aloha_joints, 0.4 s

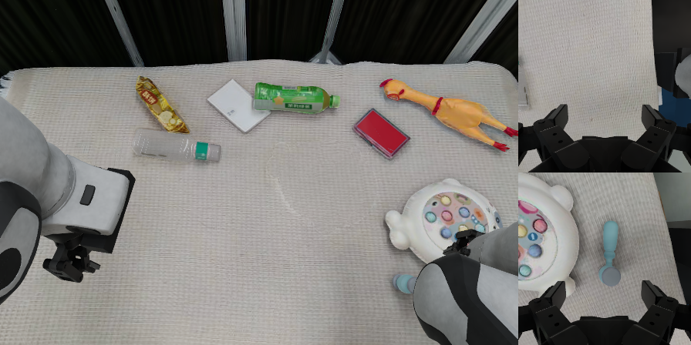R joints -13 -18 0 -164 1 147 46, 345 -326 151, 1 1 -100, -97 24 -1, 85. L joints -1 -41 -1 -155 0 111 46, 319 241 311, -3 0 -100, -100 4 3, 85. Camera 219 -6 854, 38 5 -92, 12 -99 -1
[-0.017, -0.721, -0.009, -2.697, -0.005, 1.946, 0.798, 1.00, -0.225, -0.322, 0.004, -2.869, 0.016, 2.560, 0.799, 1.00]

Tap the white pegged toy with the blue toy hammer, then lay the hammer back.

[-0.017, -0.721, -0.009, -2.697, -0.005, 1.946, 0.798, 1.00, -0.289, -0.210, 0.001, -2.912, 0.009, 2.702, 0.791, 1.00]
